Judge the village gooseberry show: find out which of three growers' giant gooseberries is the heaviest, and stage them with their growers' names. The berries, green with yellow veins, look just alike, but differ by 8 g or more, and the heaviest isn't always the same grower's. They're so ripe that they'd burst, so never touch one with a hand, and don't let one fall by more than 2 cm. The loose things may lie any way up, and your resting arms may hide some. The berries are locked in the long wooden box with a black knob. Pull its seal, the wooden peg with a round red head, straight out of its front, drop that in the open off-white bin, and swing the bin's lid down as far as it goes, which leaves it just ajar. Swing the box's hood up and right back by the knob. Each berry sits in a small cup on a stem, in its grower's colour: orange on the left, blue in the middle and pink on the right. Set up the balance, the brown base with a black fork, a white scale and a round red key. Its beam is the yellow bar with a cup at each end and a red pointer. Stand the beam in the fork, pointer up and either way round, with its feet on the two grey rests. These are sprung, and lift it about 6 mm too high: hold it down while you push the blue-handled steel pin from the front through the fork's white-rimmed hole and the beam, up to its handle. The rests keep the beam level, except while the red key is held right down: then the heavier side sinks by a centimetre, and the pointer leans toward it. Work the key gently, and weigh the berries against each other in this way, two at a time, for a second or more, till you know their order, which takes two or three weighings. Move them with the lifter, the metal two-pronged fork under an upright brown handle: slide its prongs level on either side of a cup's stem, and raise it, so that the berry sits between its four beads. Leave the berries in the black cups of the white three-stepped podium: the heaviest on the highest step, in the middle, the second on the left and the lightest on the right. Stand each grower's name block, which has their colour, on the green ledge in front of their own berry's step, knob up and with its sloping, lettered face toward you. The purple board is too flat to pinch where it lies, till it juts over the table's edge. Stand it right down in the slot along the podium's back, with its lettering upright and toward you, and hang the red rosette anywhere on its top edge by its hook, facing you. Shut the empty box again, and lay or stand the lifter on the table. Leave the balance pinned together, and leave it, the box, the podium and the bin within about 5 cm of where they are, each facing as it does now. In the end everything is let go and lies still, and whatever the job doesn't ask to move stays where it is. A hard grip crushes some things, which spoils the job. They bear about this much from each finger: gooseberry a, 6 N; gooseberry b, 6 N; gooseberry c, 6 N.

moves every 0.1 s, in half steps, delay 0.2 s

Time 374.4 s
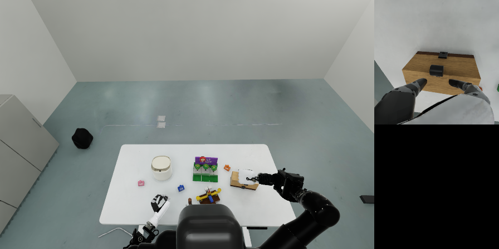C546 R580757373524596517405520523035e610663302 L452756354464523590593510535000e403732248

R499502494
R499502494
R500502496
hold
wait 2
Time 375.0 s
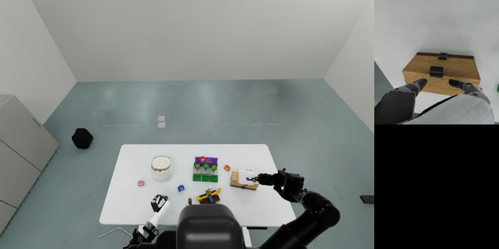C546 R580758373524596517405520523035e610663302 L452756354464523590593510535000e403732248

hold
L502500501e500500500
L503498502501502503500e500500504
L510496504503504507500e498502508
L516492505506508509500e495502511
L517490506509510512500e495502516
L522490506511512516500e493502519
L528490508512512519500e493502524
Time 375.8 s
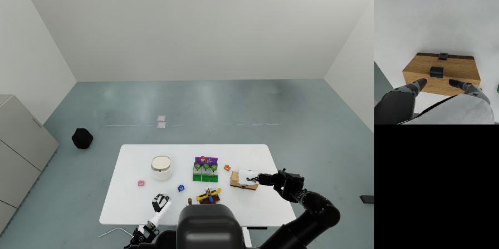C546 R580758373524596517405520523035e610663301 L455755355467517593594515531000e402732250

L530488509512514522500e490502527
L531486510516516524500e489500529
L534486509518518528500e489498533
L536484510519518530500e488498535
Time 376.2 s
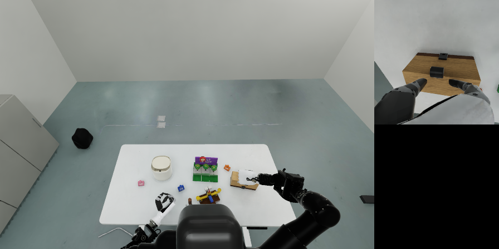C546 R580758373524596517405520523035e610663301 L461753356475503597594527523000e401733255

L537484509522520532500e489496538
L538484507526520535500e488494539
L539486505526520537500e487492544
L538486507530520539500e487490544
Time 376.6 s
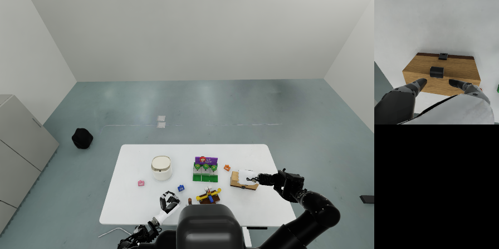C546 R580758373524596517405520523035e610663301 L469751357491484598588546515000e399732262

L535486508532522540500e488488547
L534488507534522544500e488486547
L532488505537522546500e488482547
L529490506538520545500e489480549
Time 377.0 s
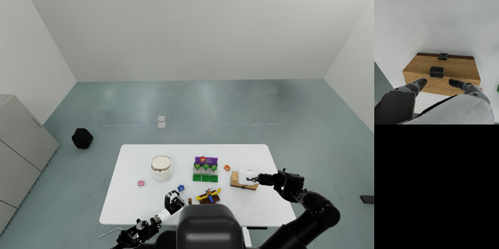C546 R580758373524596517405520523035e610663301 L477749357515463592573567515000e396730271

L526490507542520547500e489478549
L523490509546520547500e490474548
L518492509546520547500e490472548
L514492511548520548500e491468546
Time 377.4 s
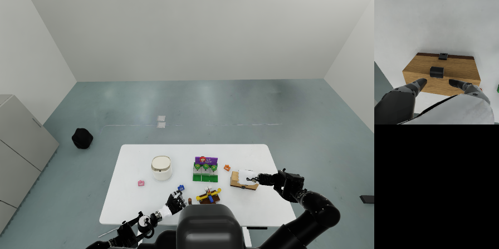C546 R580758373524596517405520523035e610663301 L483748357540449576553581526000e394726279

L510492511550520549500e492464544
L506492513552520549500e493462542
L501492514554520550500e494460541
L496492518557518549500e494458536
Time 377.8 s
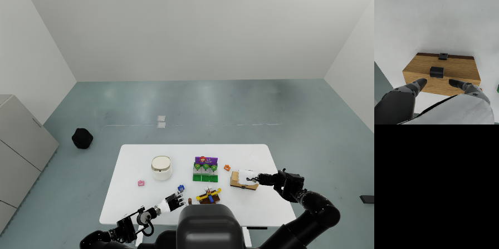C546 R580758373524596517405520523035e610663301 L486748358573448544526581552000e393719288

L492492521557520549500e495456535
L487492520557520549500e496454530
L484492523558520547500e497452528
L478490524556520546500e497452524
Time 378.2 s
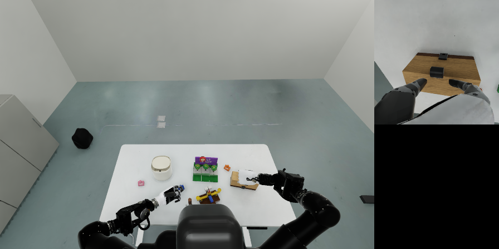C546 R580758373524596517405520523035e610663301 L486748360594467513510561579000e392710295

L473486528556520546500e497452520
L471488529556520546500e497450517
L465488530556520546500e499450513
L462484531554522545500e499452509
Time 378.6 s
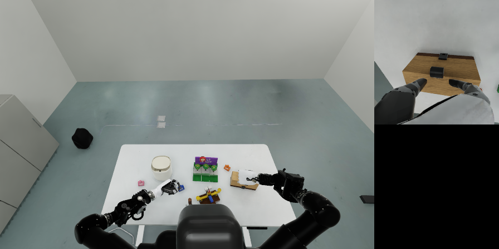C546 R580758373524596517405520523035e610663301 L481748363599501490509528596000e391701299

L457482532552522546500e499452506
L454482533550520545500e499454502
L451482533550520545500e498456499
L448482531546520544500e499458497
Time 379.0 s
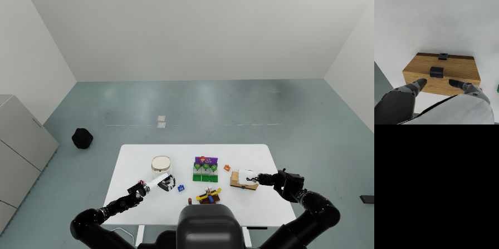C546 R580758373524596517405520523036e610663301 L474747367591536481520500598000e391693301

L445478532544520543500e499458494
L442476533542518542500e498460492
L440474533539516543500e497464489
L438474532535516543500e498466487
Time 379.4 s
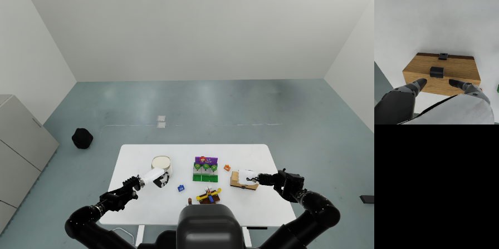C546 R580758373524596517405520523036e610663301 L462745373568572486542478588000e390684300

L436476529533516541500e498468487
L436474529532514540500e498472485
L436470529529512537500e498474485
L436472524525512536500e498476485
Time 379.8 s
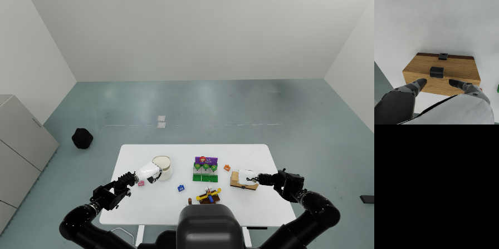C546 R580758373524596517405520523036e610663301 L449742378540592499560474576000e390678297

L439470523523510535500e498478485
L438472521522508532500e498482485
L439472519519508530500e498484485
L443472517517508529500e498486485
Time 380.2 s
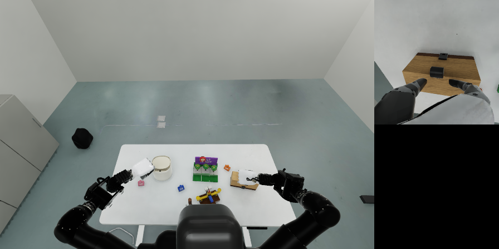C546 R580758373524596517405520523036e610663301 L436739381515598512572481567000e390673294

L448474515515506528500e498488487
L452476513513504524500e498490487
L456478511511504521500e498490487
L460480508509504520500e499492490
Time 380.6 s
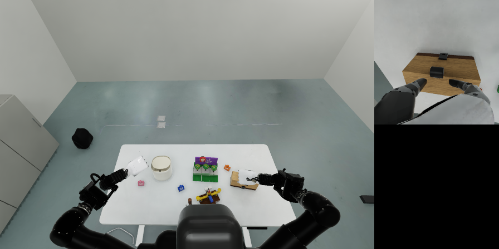C546 R580758373524596517405520523036e610663301 L424735384495597522578490561000e389671291

L464480509508502517500e499494490
L471484506506502513500e498496492
L476488504505502510500e500496493
L483490504503500507500e499498494
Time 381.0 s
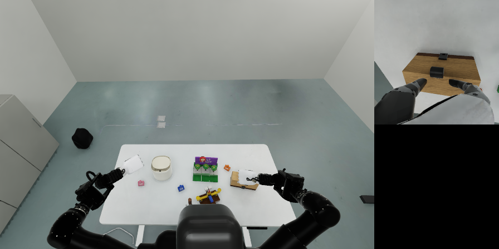C546 R580758373524596517405520523036e610663301 L417732385483595527581497559000e389670290

L491490504e499498497
L493498500e499500497
hold
hold
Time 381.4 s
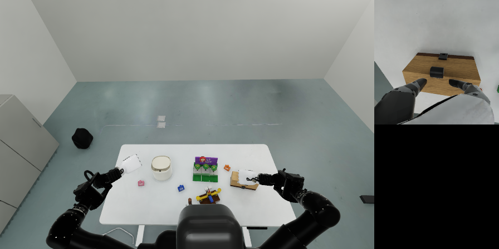C546 R580758373524596517405520523036e610663301 L415731385481594528581499559000e389669289

hold
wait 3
L498512503501500503500e501502506
L495540511e505508519
L493578519501500503500e511518540
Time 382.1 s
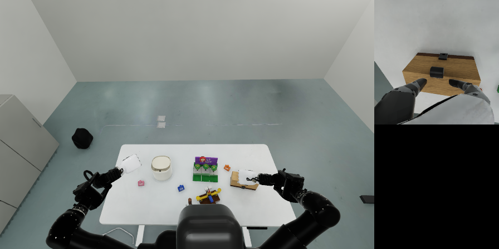C546 R580758373524596517405520523036e610663301 L414732386480594529581499559000e389670291

L493616515500498504500e514530553
L500640504e516544559
L509648489494502501500e517554557
L512642477494504499500e516560547
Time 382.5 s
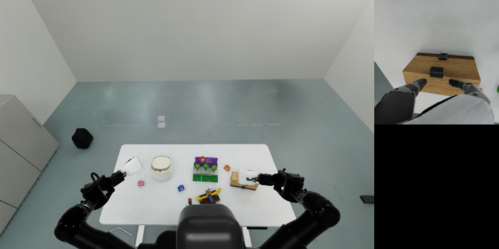C546 R580758373524596517405520523036e610663301 L413750390478592531580499560000e391675298

L515616472494504494500e514554534
L510578476495500497500e509536520
L509534489e504516509
L507508497
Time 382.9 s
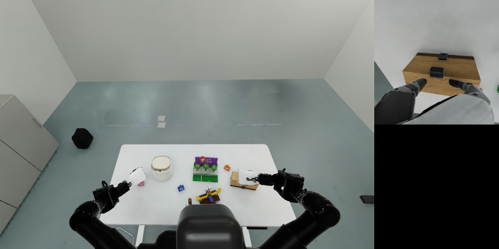C546 R580758373524596517405520523036e610663301 L414771386480593530581499559000e394683305

L504500500
hold
hold
hold
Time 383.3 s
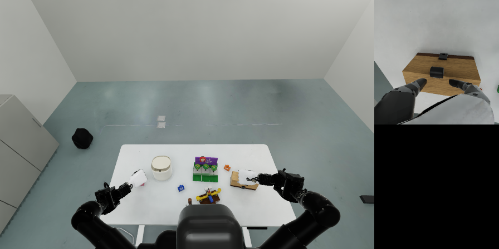C546 R580758373524596517405520523036e610663301 L415774385480594529581499559000e394685306

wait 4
L500500500500500500536
L500500500500500500536
L500500500500500500520
L500500500500500500505
hold
hold
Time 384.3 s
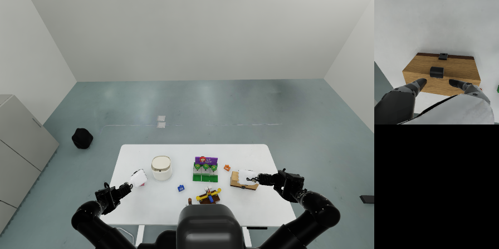C546 R580758373524596517405520523036e610663301 L415774385480594529581499559030e394686306

hold
L498508503
L497518505
L494524506
L496526507
L496524507
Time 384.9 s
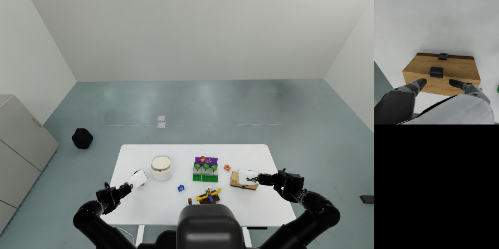C546 R580758373524596517405520523036e610663301 L414776386480594529581499559031e395687307

L498516503
L496510502
L498508503
L499506502501500498467
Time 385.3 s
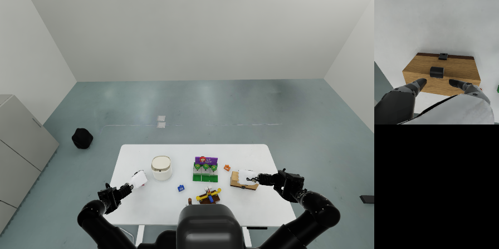C546 R580758373524596517405520523036e610663301 L413780387480594529581499559031e396690309

L499502502501500498467
L497500501500500500491
L497500501500500500491
L497500501500500500491
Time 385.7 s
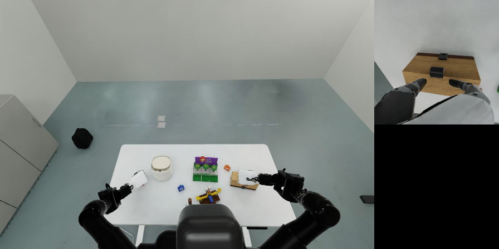C546 R580758373524596517405520523036e610663301 L413781387480594529581499559012e396691309

L500492500
L500484500
L499474502
L496468502
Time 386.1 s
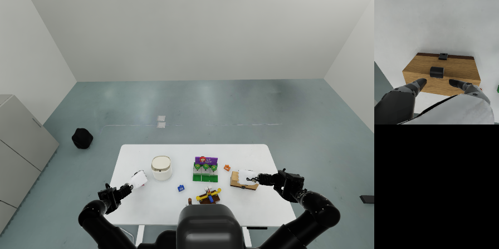C546 R580758373524596517405520523036e610663301 L414780387480594529581499559012e396690309

L496466502
L496476502
L498480503
L499480502
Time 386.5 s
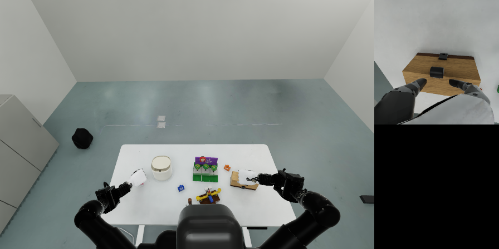C546 R580758373524596517405520523036e610663301 L413774387480594529581499559012e395687307

L499484502
L499492502
hold
hold
